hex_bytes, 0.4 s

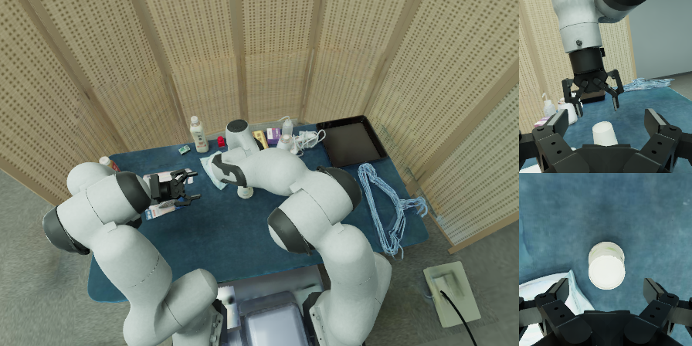R -81 1053 630, 0 100 0, 23 0 -97, 85. L -253 984 554, 97 0 23, 22 18 -96, 85. Camera 1185, -1 85 52, 100 1 0

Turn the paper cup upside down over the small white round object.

8018027F780080080000080080080080080080000B
